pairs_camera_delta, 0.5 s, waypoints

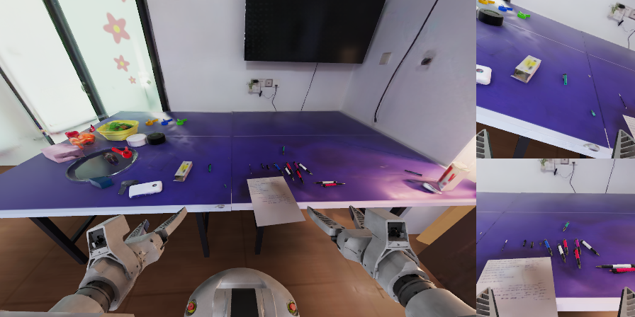R 285 159 501, 0 -23 97, 100 -1 0, 119. L -225 182 501, 2 -17 99, 94 -33 -8, 119. Base. Camera 610, 1 -84 -55

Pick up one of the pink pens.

R: position x=+0 y=+0 z=+0 | L: position x=+0 y=+0 z=+0 rotation rx=+0.0 ry=-0.1 rz=+0.0 | base forward=+24 left=-7 turn_left=-0.7
